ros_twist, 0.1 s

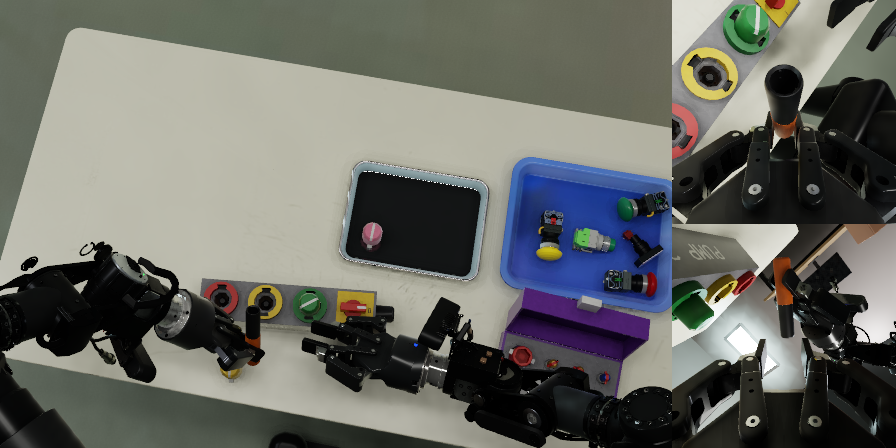R 270 64 179, 11 98 -13, -73 18 66, 38. L 242 155 124, -10 -62 -78, -64 -56 52, 23. Camera 135 9 1374, 25 4 -97, 18 -98 0

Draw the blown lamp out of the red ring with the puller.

right_twist: {linear: {x: 0.000, y: 0.000, z: 0.000}, angular: {x: 0.00, y: 0.00, z: 0.00}}
right_gripper: {position: 0.038}
left_twist: {linear: {x: -0.028, y: -0.127, z: 0.017}, angular: {x: -0.22, y: 0.16, z: -0.29}}
left_gripper: {position: 0.008}
